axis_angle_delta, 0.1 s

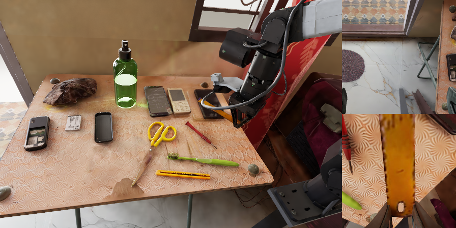R 201 -278 73, -4 -3 -100, 54 -84 0, 22. L 272 446 309, 46 0 -89, 2 -100 1, 98. Camera -84 33 402, 68 -27 -68, -24 -96 14

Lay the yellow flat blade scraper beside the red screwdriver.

right position: -2.4 -0.6 0.0; rotation: 0.53 -0.83 0.18 2.4; gripper: 0.0
left gripper: 9.8
